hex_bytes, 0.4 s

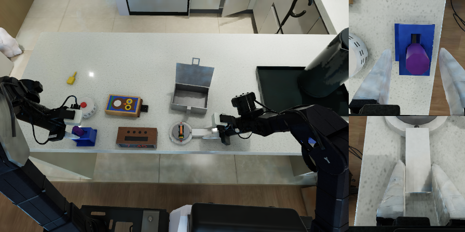R 116 674 255, -82 58 1, 1 -1 100, 26. L -324 605 239, 37 93 2, 2 1 -100, 46. Camera 691, 0 90 43, 100 0 0

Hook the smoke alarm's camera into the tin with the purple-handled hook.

800800800800800800FFF7FF80680F8077F97F0FFF
